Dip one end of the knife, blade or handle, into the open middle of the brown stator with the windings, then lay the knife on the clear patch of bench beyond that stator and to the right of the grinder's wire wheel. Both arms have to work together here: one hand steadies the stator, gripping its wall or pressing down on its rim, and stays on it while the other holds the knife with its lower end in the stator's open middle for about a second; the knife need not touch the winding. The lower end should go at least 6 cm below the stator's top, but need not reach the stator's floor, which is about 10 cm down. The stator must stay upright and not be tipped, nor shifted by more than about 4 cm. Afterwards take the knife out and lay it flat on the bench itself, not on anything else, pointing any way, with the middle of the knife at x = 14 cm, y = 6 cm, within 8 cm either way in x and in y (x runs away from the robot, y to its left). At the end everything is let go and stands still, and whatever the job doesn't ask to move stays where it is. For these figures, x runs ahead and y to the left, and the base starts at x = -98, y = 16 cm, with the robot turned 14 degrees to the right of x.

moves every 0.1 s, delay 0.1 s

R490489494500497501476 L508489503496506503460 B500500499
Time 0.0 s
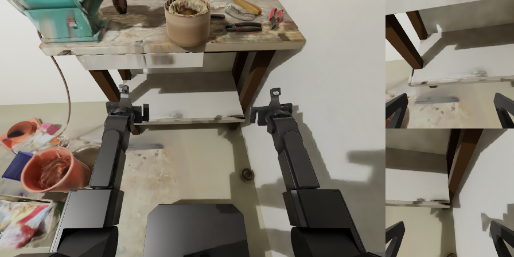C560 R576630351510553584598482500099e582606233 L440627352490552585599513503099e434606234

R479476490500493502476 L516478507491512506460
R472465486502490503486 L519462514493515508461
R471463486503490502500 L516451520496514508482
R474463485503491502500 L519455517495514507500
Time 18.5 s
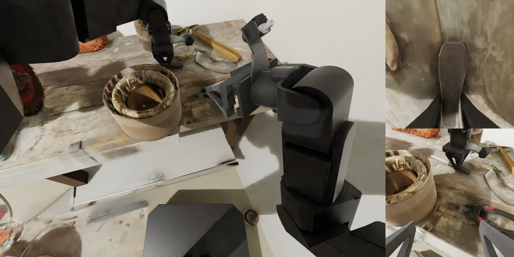C560 R518562314443549566576501565074e580603251 L479598372500600500512500401021e449519313

L500500500500500500479
L500500500500500500479
L500485500
L500470500
Re515495505 L503466501
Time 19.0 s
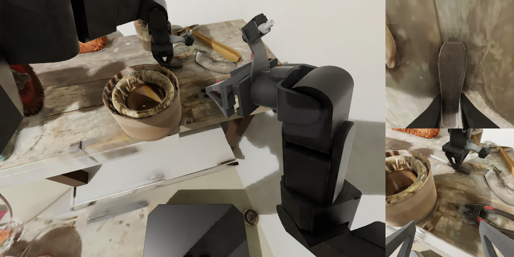C560 R518562314443549566576501565074e580603251 L479598371499600498513498401021e448518313

Re519493507 L500457501504500497490
L500456496504499495490
R499497499 L500454489503500494490
R498498498e515493506 L503468493502501496490
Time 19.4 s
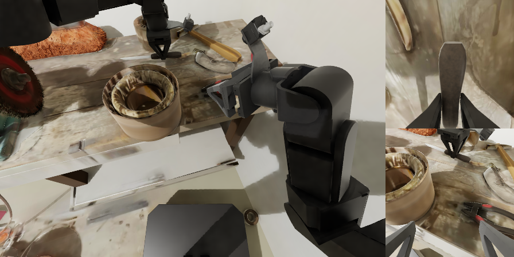C560 R519563314444550566576499565074e585601253 L478585370501600501515501401021e441511311

R498497498e519491508 L505468491503502495490
L503465489503500494490
R502501501 L501454485504500493490
Re515492506 L499464493504499496490
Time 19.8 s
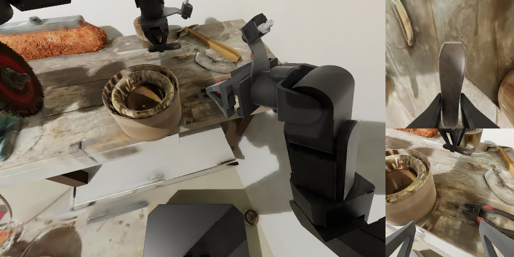C560 R518562314443549566575500566074e588599255 L478575367507600503517502401021e433504308

Re518490507 L503467489503501495490
R502501499 L504466486503499494490
L502456483505499492490
L499463490504500494490
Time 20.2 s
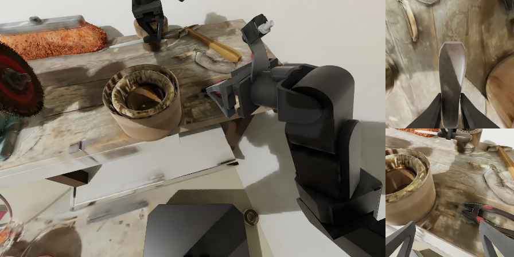C560 R518562314443550566576499566074e591598256 L478567363511599506519504402021e425499305

Re515490507 L501467488504501494490
Re517489509 L502466485504499494490
R502501501 L502456480505499492490
L500463489505500494490
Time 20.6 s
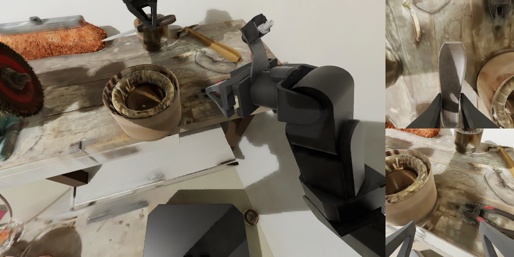C560 R518562314443550566575500566074e595595258 L477554358519598511523507403021e416494299

L501468485505499492490
Re512491506 L501468480506497489490
Re515489508 L500464477507498489490
L499463477508497487490
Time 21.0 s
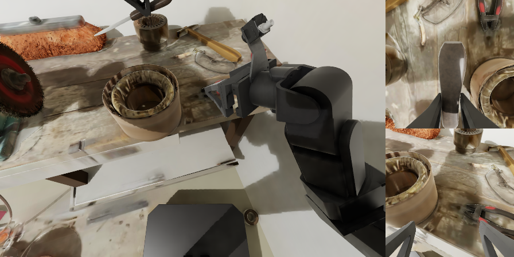C560 R517562314442549565576501565074e596594259 L476544354528594519529510405021e407490291

L502468473509496485490
L500474470510496484490
Re510492506 L499477470511496484490
Re512490507 L500482472510496485490
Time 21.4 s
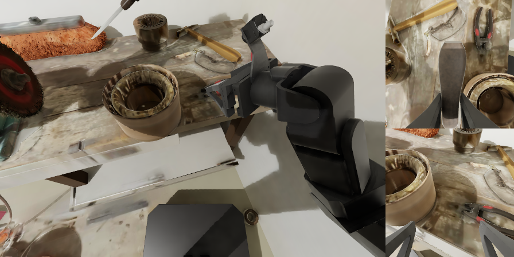C560 R518562314443549566576501565074e598592261 L475535347545583533541513410021e395491280

R502500500 L501487471510497485490
L501492473510496486490
L500498471508496486490
R487499505495501501500 L501498471508497485490
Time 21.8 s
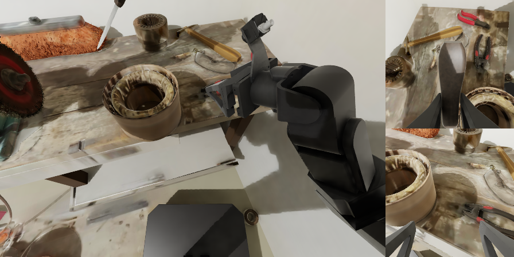C560 R518562314443549566575500566074e600590262 L475529341556568547552516416021e386495270

R474498511490502501500e473491537 L501497472509496485490
R463493517489502503500e463487548 L500498473509495485490
R464498520488502500500 L502498471508496485490
R468504519487503499500 L501497472509496485490
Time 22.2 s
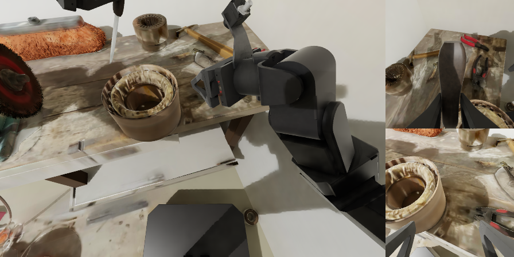C560 R509560316442556559576511564074e591587274 L474528332565545562564512424021e378502260

R470505518487503500500e472483532 L501497473509496486490e489518480
R482505514492503500500e492479526 L502499478504499492490e493513487
R487506513493502498500 L503499480504499493490
R489510511491503498500 L500493484507497490490
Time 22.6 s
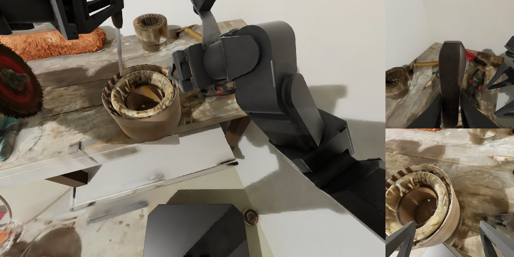C560 R498560320442563552577521561074e581582286 L473528326566528570571507430021e375508254

R486509512490503499500e493482519 L500498481505498491490
R488504508495501499500e498480519 L501500485502499495490
R493504509497502498500 L502498489503499496490
R494507507495502498500 L501496490504499495490
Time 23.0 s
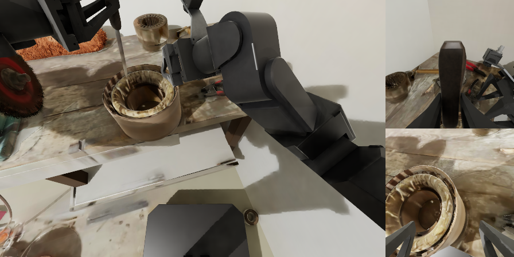C560 R494561322443567547578526557074e579577291 L473528322566518573574504433021e374509252

R493507508494502499500e500484513 L501499488503499495490
R491504507495501500500e501479516 L500499489503499496490
R495503510498502498500 L501499489503499496490
R497507509495503498500 L500498489502499496490
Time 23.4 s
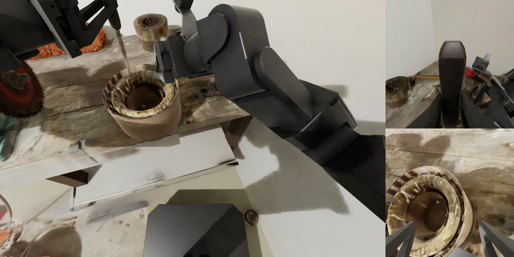C560 R490561323442570542577530556074e578571295 L473526320564508576576502436021e373511252

R497508507495503498500e501485510 L501499489501500497490
R498505506498502499500e503485509 L501499492
R501501507 L501500495
R504505506 L500499496
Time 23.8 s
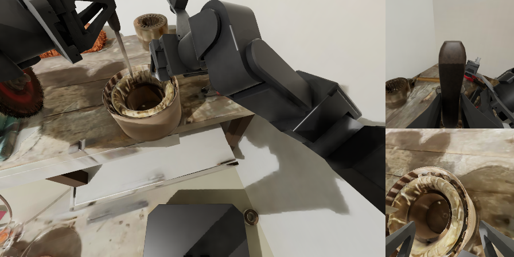C560 R488562323443571540578532554074e578567298 L473526318563505577577500436021e373512251

R505505506 L500499496
R504506506 L500499497
R504505506 L500499497
R503504505 L501500498
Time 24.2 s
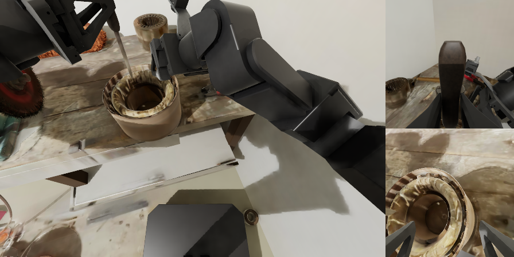C560 R488562324443571541578532554074e578567298 L473526318563505577577500436021e373512251

R502503502
R501502501
hold
hold
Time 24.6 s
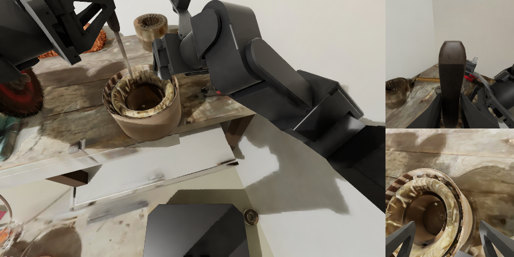C560 R489563325444572541579532553074e578567298 L473526317564505577577500436021e373512251

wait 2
R498511503 L500503501
R495519506 L500505502
R495525505497500499500e504501498 L500506503
R497518501497500499500e506493503 L499505503
R501511504 L499504504
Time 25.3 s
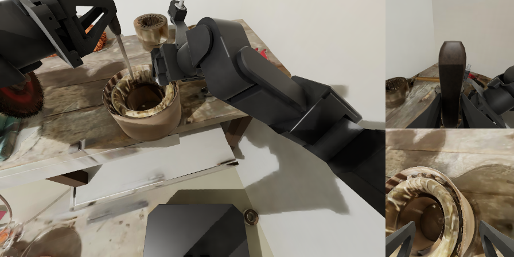C560 R487568326443572540578533553074e578569297 L473527317564504577577500436021e373512251

R498505505 L499504504501500500490
R497508503 L499504504
R497508502e502496502 L499505505
R497509500e502496502 L498504506
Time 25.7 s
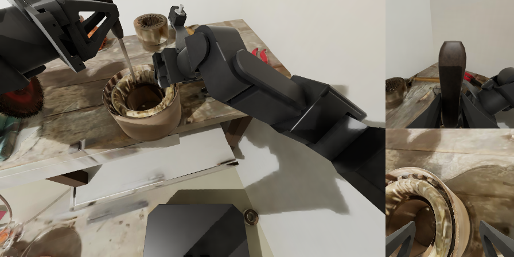C560 R487572328444572542579531552074e580567297 L474528316565504576576500435021e373512251

R499509502 L498503506
R499505504 L497504507
R498505502 L497503507
R498504500 L497503507
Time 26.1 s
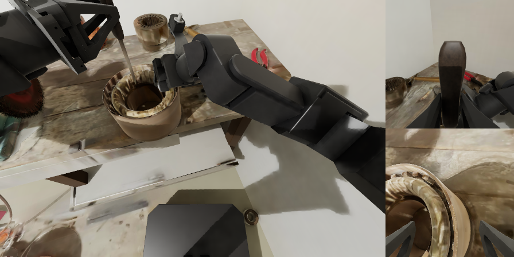C560 R486575329445572542580531552074e580567297 L473529317565504576576500435021e373513251

R498502499 L498502506
R498501498 L498502506
R498501498 L499501504
R498501498 L500501502
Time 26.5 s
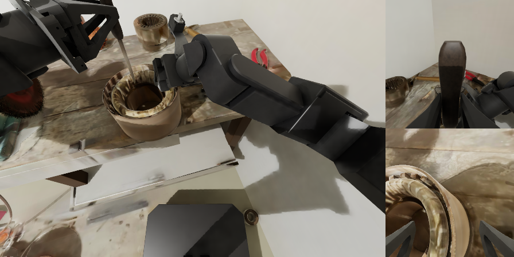C560 R486576330445572542580531552074e580567297 L473529318564504577577500436021e373513252

R498501498
R498501499
hold
hold
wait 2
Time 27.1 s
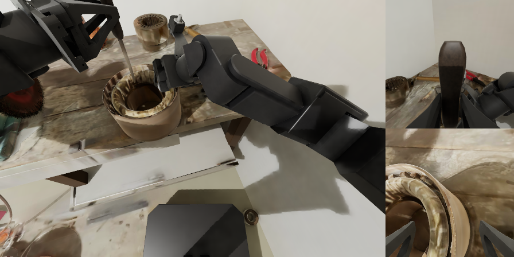C560 R486576330445573541580531552074e580567297 L473529318564504577577500436021e373513252

hold
R500500500499500500460
R500500500499500500460
R501500501500500499460
R501500500500500499460
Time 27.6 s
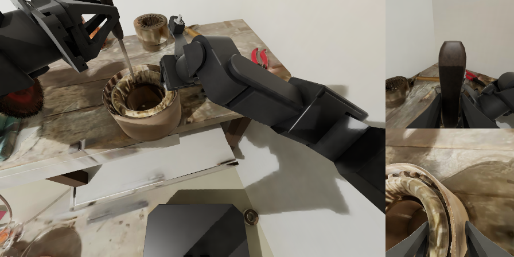C560 R486576330445573541580531552041e580567297 L473529318564504577577500436021e373513252

R500498500501499500469
R500498500501499500469
R500498500501499500469
R499498500 L500515500
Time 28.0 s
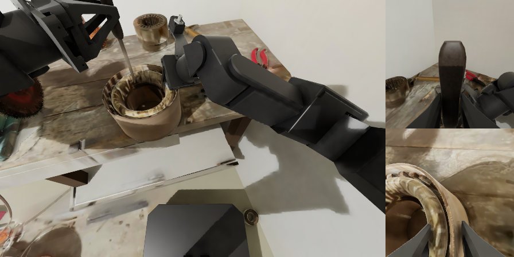C560 R486576330445573541580531552032e581567297 L473529318564504577577500436021e373513252

L500530500
L500532500496500500490
L500528501
L500523501
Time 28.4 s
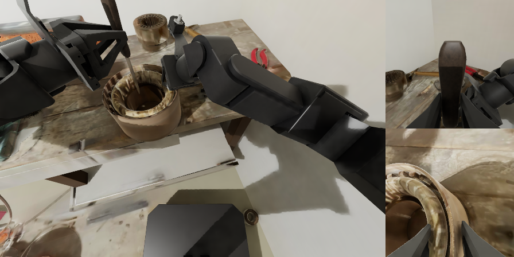C560 R486576330445573541579531552032e581567297 L473538318564503577577500436021e374516254

L500529500
L499518500
L499513501
Re501495503 L500511501
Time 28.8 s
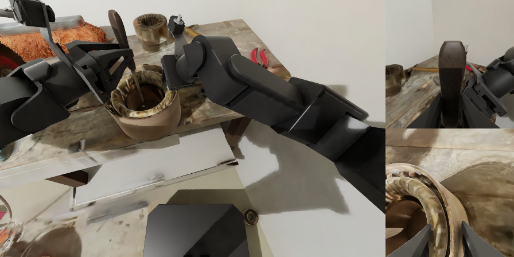C560 R486576330445573541579531552032e581567297 L473546318564503577577500436021e375519256

Re501495503 L500515500
R500501498 L500512500e501510501
L499510501e500510500
L500507501
